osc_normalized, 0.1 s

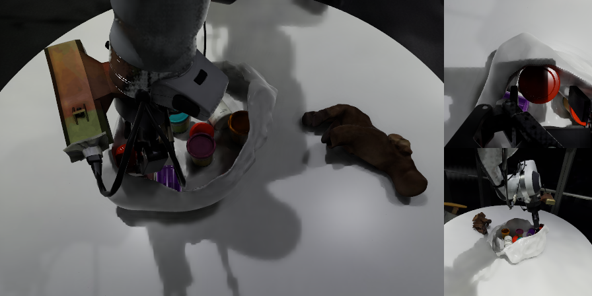R 778 -83 103, 11 -29 -95, -92 -40 1, 57. Camera 1008 52 563, -46 0 -89, -1 100 0

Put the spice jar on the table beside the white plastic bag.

[0.000, 0.000, 0.000, 0.000, 0.000, 0.000, -0.35]
